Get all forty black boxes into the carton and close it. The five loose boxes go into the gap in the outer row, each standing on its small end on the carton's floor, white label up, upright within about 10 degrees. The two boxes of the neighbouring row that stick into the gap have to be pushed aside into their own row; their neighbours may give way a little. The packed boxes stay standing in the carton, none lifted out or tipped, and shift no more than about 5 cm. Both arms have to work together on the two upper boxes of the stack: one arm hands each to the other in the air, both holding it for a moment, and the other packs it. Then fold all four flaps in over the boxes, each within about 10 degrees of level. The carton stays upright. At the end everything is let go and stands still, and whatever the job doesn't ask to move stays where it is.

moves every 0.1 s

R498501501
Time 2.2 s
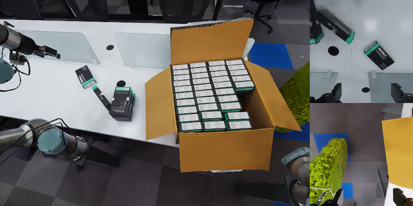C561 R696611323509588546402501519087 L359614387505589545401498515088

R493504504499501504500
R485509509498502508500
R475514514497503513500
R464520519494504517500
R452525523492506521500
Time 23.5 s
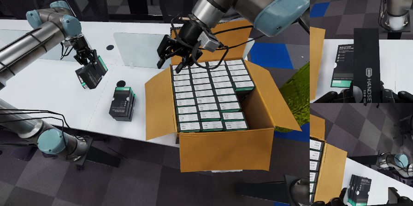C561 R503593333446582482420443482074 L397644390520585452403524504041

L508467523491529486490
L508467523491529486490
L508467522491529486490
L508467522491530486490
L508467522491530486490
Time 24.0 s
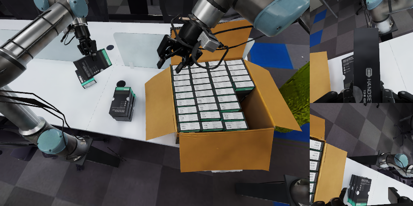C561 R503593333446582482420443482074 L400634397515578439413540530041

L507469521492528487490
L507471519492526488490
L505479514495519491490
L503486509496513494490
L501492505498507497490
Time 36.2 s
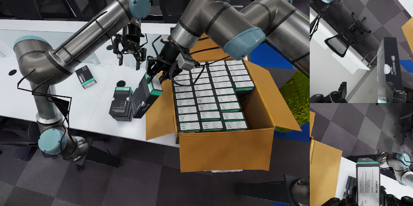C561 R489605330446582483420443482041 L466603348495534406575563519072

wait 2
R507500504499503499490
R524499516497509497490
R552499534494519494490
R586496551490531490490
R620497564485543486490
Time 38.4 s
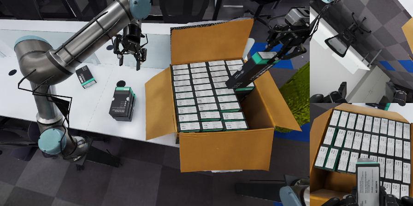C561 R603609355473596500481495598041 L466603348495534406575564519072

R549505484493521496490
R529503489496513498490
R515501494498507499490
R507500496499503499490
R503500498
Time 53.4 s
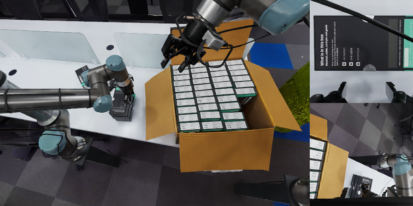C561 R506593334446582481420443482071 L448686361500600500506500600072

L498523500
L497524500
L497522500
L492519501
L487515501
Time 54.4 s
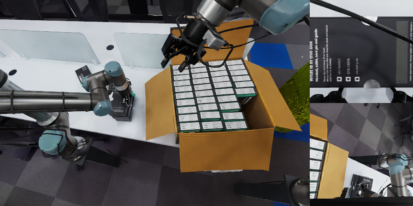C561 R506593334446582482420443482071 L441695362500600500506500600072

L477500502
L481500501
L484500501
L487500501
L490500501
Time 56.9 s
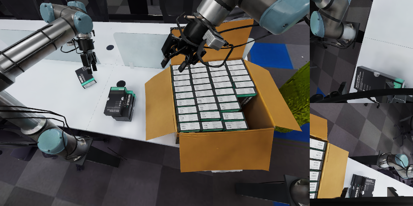C561 R506593334446582482420443482071 L400642381500580440489559580072

L497496502
hold
hold
hold
hold
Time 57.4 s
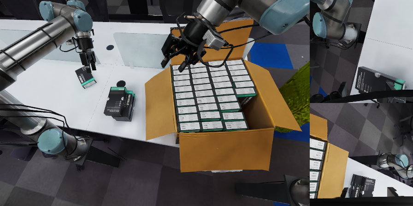C561 R506593334446582482420443482071 L399641381500579439488561579072

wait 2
L502506499498499499500
L503518496493495497500
L505537493484489493500
L507556490476482489500
L509572489468473484500
L510583491463465480500
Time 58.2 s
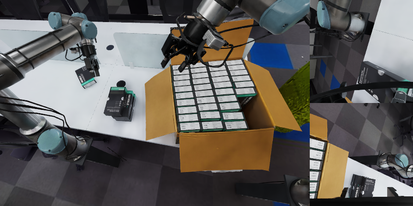C561 R506593334446582482420443482071 L401653379516566427485575564072

L509588494461458478500
L506589500462453477500
L502585505465451478500
L498577509470452481500
L495565511476457484500
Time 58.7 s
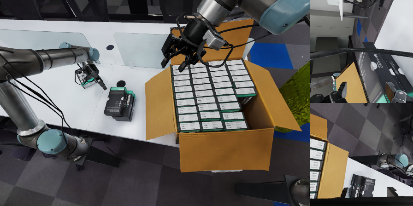C561 R506593334446582482420443482071 L403679379563528427485596524072

L494549510483466489500
L495532507489477493500
L496519504494487496500
L498510502497493498500
L499505501498497499500
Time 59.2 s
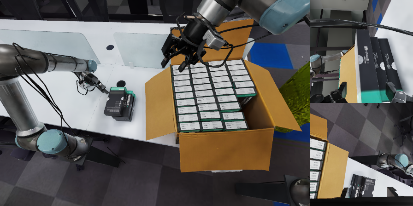C561 R506593334446582482420443482071 L402689381580515442488599509072

L499503500
hold
hold
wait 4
L504500497
L509501494
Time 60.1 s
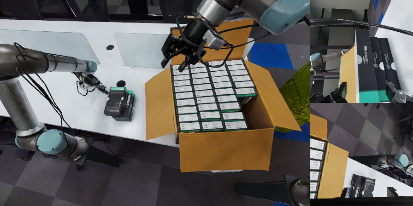C561 R506593334446582482420443482071 L402690381581514442489599508072

L513502490
L517502488
L516502489
L517502488
L518502488
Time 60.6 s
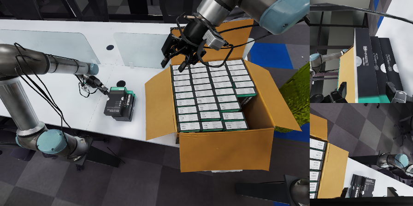C561 R506593334446582482420443482071 L406691378580514442489599508072

L517501489
L517501488
L518502488
L516502489
L517502489
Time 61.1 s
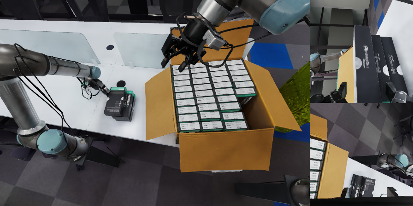C561 R506593334446582482420443482071 L411691374580514442489599508072

L517501489
L515501490
L512501492
L508500494
L505500497
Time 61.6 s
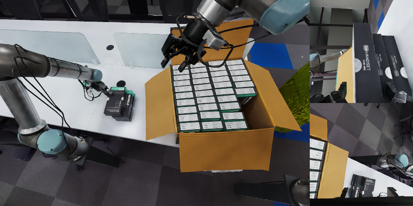C561 R506593334446582482420443482071 L415692371580514442489599508072

L503499498501500500460
L502499499501500500460
L502499500501500500460
hold
L501499501500500500460
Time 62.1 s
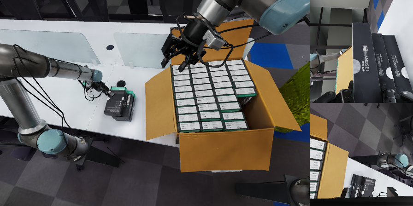C561 R506593334446582482420443482071 L416692371581514442489599508045

L500499500500500500460
L500500500500500500460
L500500500500500500460
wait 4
L499493500
L499487500
L499476500
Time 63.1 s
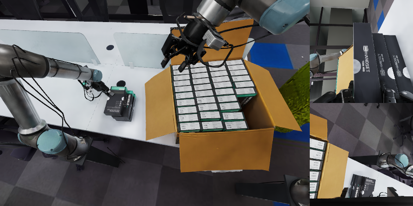C561 R506593334446582482420443482071 L416691371581514442489599508044

L500467501
L500465501500500500460
L500466501500500500460
L500474501500500500460
L500483500500500500460
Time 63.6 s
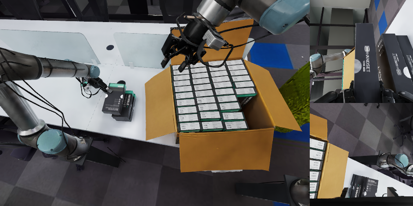C561 R506593334446582482420443482071 L416682371580514442489599508041

L500490500
L500495500
L500497501
L500498501
hold
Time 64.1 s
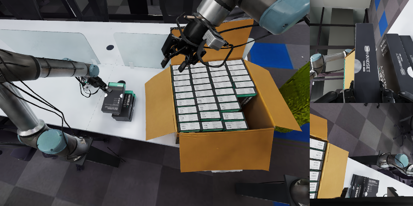C561 R506593334446582482420443482071 L416680371580514442489599508041

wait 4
L503498501501501499490
L513492503504506498490
L529483506509512495490
L548470506514521492490
L568457504519529488490
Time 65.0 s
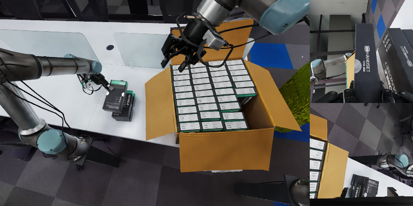C561 R506593334446582482420443482071 L422675372576515436493599516041

L586443498524536484490
L600430486526543480490
L581442485521535483490
L586434472521538480490
L589426458520541477490
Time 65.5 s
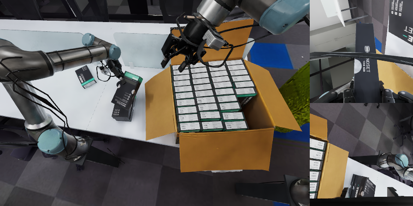C561 R506593334446582482420443482071 L447657370550523416521591537041

L570440463515533481490
L574430449516537478490
L571425436515540476490
L570418423515543474490
L553435436511535479490
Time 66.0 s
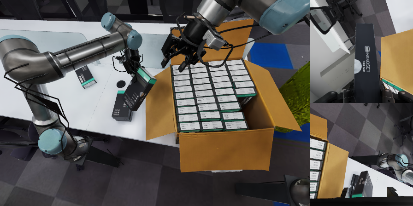C561 R506593334446582482420443482071 L470635354520530407556575536041

L545436433509534479490
L535442435507531481490
L528447439506528483490
L521458450504523486490
L513472465503516491490
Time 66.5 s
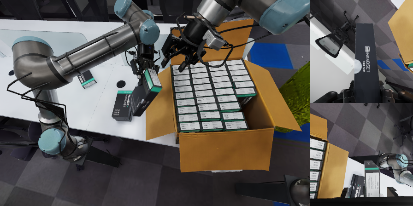C561 R506593334446582482420443482071 L481618336497536407578559521041

L508485479501509495490
L504493489501505497490
L503498495
L502500497
hold
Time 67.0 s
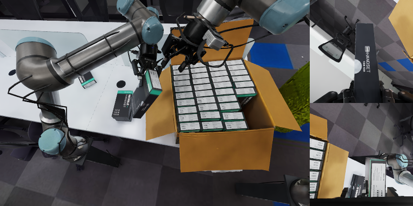C561 R506593334446582482420443482071 L482614332493538408581556516041

hold
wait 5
R495503498500501500500
R490506497
R485508495499502500500
R481510494
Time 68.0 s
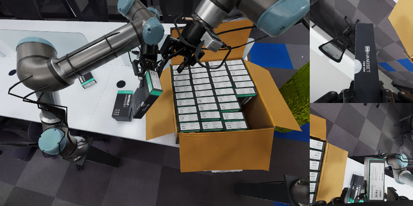C561 R504594334446582482420443483071 L483615332492538408581556516041

R480511493
R481511494499502500500
R482511494
R484512495
R485512495
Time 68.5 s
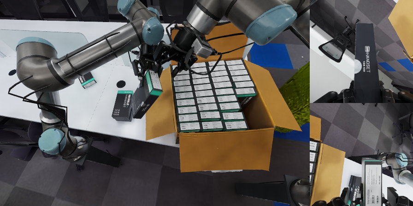C561 R499597332445582482419443485071 L483615332493538408581556516041

R486512496
R488511496
R489510497
R490510497
R491509497500501500500
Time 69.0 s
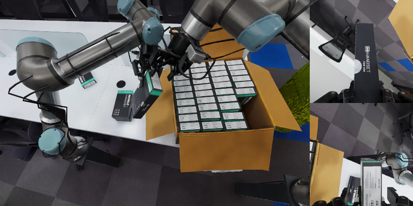C561 R495600331445582482419443485071 L483615332493538408581556516041

R491508497
R492507498
R493506498
R494506498
R494506498
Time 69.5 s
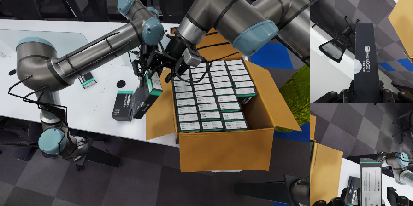C561 R493602330445582483419443485071 L483615332493538408581556516041

R495505498
R495505499
R496504499
R496504499
R496504499
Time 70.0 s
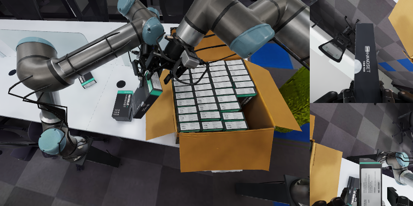C561 R492603330445582483419443485071 L483615332493538408581556516041

R496504499
R497503499
R497503499
R497503499
R497504499
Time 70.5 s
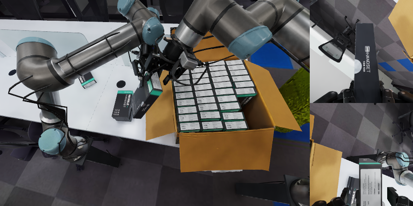C561 R491604329445582483419443485071 L483615332493538408581556516041

R497504499
R497504500
R497504500
R498503500500501500460
R498503500500501500460
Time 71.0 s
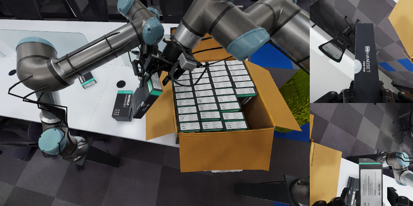C561 R490604329445582483419443486071 L483615332493538408581556516041

R499502500500501500460
hold
R500500499500500500460
R501500500500500500460
R501501500500500500460
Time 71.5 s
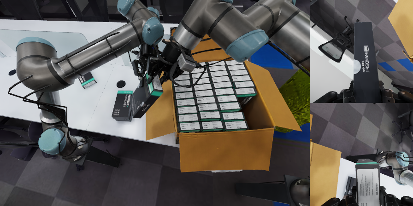C561 R490605329445582483419442486041 L483615332493538408581556516041

R501501500500500500460
R501501500500500500460 L499500500500500501540
L499500500500500501540
L499500500500500501540
L499500500500500501540
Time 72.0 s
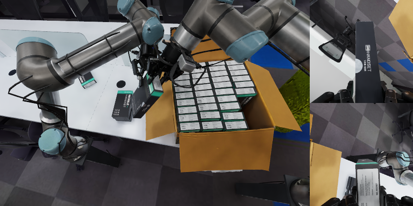C561 R490605329445582483419443486041 L483615332492538408581556516057

L500500501500500500533
L500500501500500500517
hold
hold
hold
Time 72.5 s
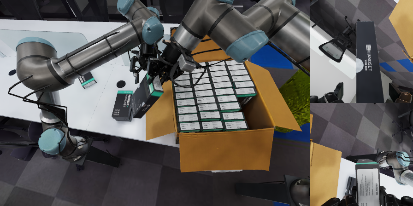C561 R490605329445582483419442486041 L483615332492538408581556516082

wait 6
L495491514501500497500
L490482529503500494500
L485473543505500492500
L482467552506500490500
L485473542505500492500
L489481530504500494500
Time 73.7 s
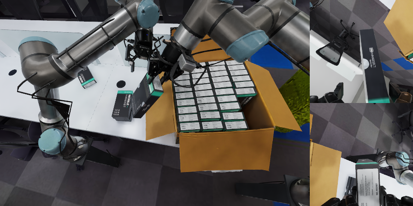C561 R490605329445582483419442486041 L479608344496542409585549519082

L493489517502500497500
L496494509
L498497504
L499498502
hold
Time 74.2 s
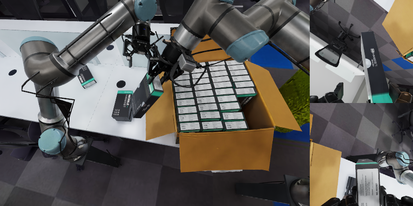C561 R490605329445582483419442486041 L477605347496543410586547519082

hold
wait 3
R507499504499502499490
R525498516497509497490
R554497531493518493490
R589497547489530489490
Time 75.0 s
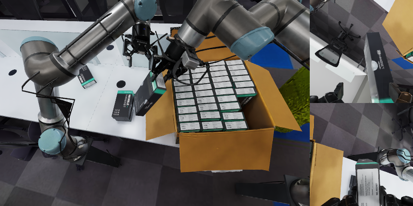C561 R495604332446583485417444493041 L477605347496543410586547519082

R624496557485542486490
R606497546487536488490
R628498545484544487490
R596500530488533490490
R622501529485542488490
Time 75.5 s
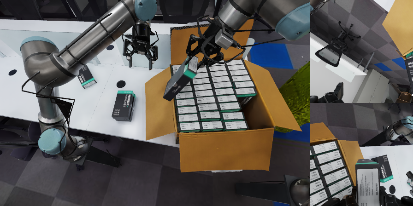C561 R529603347452588494416457534041 L477605347496543410586547519082

R646504523482550486490
R622504516485542489490
R640506507483550488490
R603505501487537491490
R618508492485544490490
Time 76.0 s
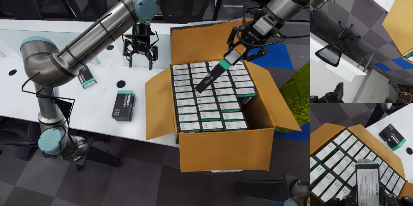C561 R567604353462593499437475574041 L477605347496543410586547519082

R626511482484548489490
R602510483487539491490
R604512475486542491490
R596513470486540492490
R587513469487538492490
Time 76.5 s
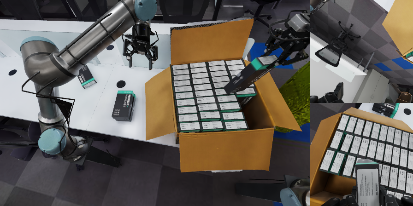C561 R599607347471596500474492596041 L477605347496543410586547519082

R569512472489531494490
R546509480493521496490
R527506487496512497490
R514504493498506499490
R507502496499503499490
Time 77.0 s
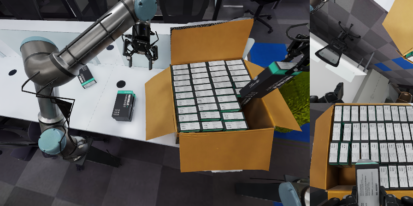C561 R613609342476597499495499600041 L477605347496543410586547519082

R503501498
R502501499
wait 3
L500502500
L499507500502500501500
L497514500504500503500
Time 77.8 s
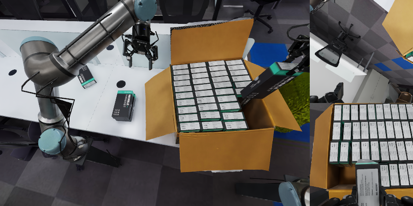C561 R614609341476597499496500600041 L477606347496544410586547520082

L495524500507501506500
L493534500510501509500
L491544501514500512500
L489554502517499514500
L487562503520498515500
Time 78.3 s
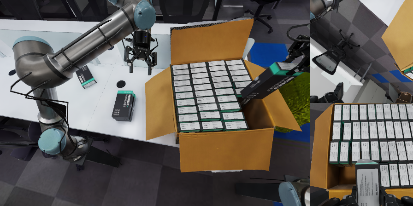C561 R614609342476597499496500600041 L475616348491553416581553525082

L485570505523496516500
L484577506525494517500
L482582508528492517500
L480586509530490517500
L479588511532487516500
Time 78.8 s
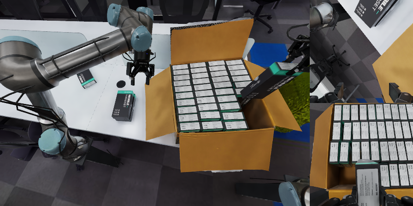C561 R614609342476597499496500600041 L470639349485571431569557544082

L477588512533484514500
L476587514534481512500
L475584514534479509500
L474580515534477507500
L474575515533475505500
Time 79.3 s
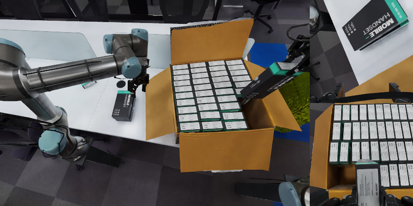C561 R614609342476597499496500600041 L463665353485589457550544574082

L473569515532474502500
L473563515530473500500
L473556514528474498500
L473549514525475496500
L474542512522476495500
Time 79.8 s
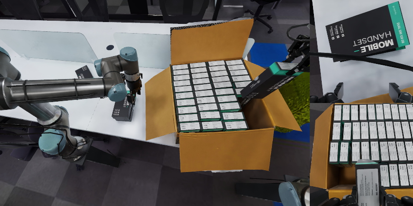C561 R614609342476597499496500600041 L455683358493598483527518595082

L476534511519479495500
L479528509515481495500
L483521507512485496500
L487515505509489497500
L492509503506493498500
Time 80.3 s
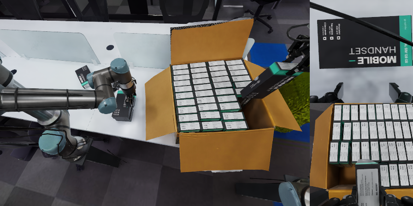C561 R614609342476597499496500600041 L449691360499600498510502600082

L495506501503496499500
L497503500
L499502500
hold
hold
